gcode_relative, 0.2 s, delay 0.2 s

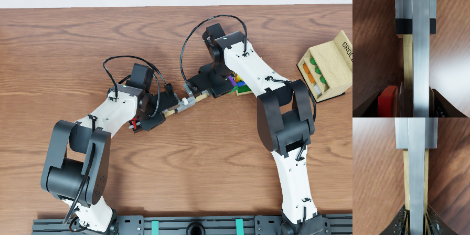R 414 -41 33, -9 22 -97, 88 47 3, 16. L 334 123 29, 13 -25 -96, -89 -45 -1, 36. Camera 22 31 905, 33 3 -94, 0 -100 -4

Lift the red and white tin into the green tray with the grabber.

T1 G91 G1 X0.2 Y-0.1 Z0.5 A0.2 B0.0 C0.0 S0.0
T2 G91 G1 X5.4 Y2.2 Z-2.3 A-0.1 B0.5 C0.8 S54.7
